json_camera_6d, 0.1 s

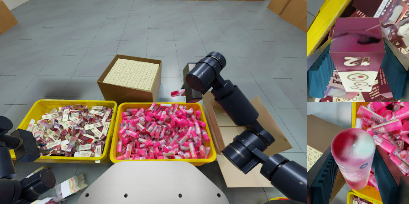R 156 -54 695, -9 21 97, 5 98 -21, 28. L -611 266 755, 11 45 89, -63 -66 41, 35. Base. Camera 989, 0 -61 -79
{"right": {"position": [0.156, -0.054, 0.695], "rotation": [0.994, -0.030, 0.102, 0.052, 0.976, -0.211], "gripper": 0.028}, "left": {"position": [-0.611, 0.266, 0.755], "rotation": [-0.766, 0.607, -0.212, -0.633, -0.656, 0.411], "gripper": 0.035}, "base": [0.000, 0.000, 0.000]}

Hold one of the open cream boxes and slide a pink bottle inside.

{"right": {"position": [0.149, -0.053, 0.687], "rotation": [0.976, -0.188, 0.109, 0.205, 0.963, -0.177], "gripper": 0.023}, "left": {"position": [-0.611, 0.266, 0.755], "rotation": [-0.765, 0.607, -0.213, -0.634, -0.654, 0.412], "gripper": 0.029}, "base": [0.000, 0.000, 0.000]}
